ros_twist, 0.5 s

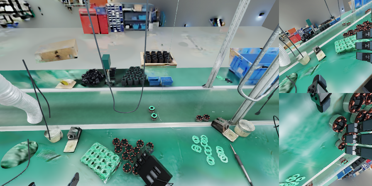R 306 -54 35, 36 -32 -88, -93 -12 -34, 75, tips -112 -54 138, -132 -139 136, -107 -160 138, -81 -177 131. L 219 409 141, 89 29 -35, 30 -95 -3, 114, tips -111 41 144, -161 174 130, -136 197 130, -109 215 122. Base. Camera 41 2 816, 75 0 -66, 0 -100 0

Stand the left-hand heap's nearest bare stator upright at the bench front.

right_twist: {linear: {x: -0.018, y: -0.016, z: 0.000}, angular: {x: 0.00, y: 0.00, z: 0.00}}
right_gripper: {position: 0.074}
right_thumb: {thumb_x: 0.000, thumb_y: 0.000, thumb_z: 0.000}
right_index: {index_x: 0.000, index_y: 0.000, index_z: 0.000}
right_middle: {middle_x: 0.000, middle_y: 0.000, middle_z: 0.000}
right_ring: {ring_x: 0.000, ring_y: 0.000, ring_z: 0.000}
left_twist: {linear: {x: 0.000, y: 0.000, z: 0.000}, angular: {x: 0.00, y: 0.00, z: 0.00}}
left_gripper: {position: 0.114}
left_thumb: {thumb_x: 0.000, thumb_y: 0.000, thumb_z: 0.000}
left_index: {index_x: 0.000, index_y: 0.000, index_z: 0.000}
left_middle: {middle_x: 0.000, middle_y: 0.000, middle_z: 0.000}
left_ring: {ring_x: 0.000, ring_y: 0.000, ring_z: 0.000}
cmd_vel: {linear: {x: 0.000, y: 0.000}, angular: {z: 0.000}}
